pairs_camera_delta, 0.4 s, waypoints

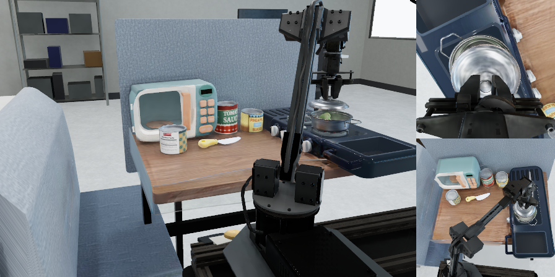R 289 -104 853, 2 95 30, -100 0 4, 16. Camera 290, 0 -95 -30

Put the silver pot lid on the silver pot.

position x=+2 y=+0 z=-2 rotation rx=+0.7 ry=+0.1 rz=-0.3 grip=-16
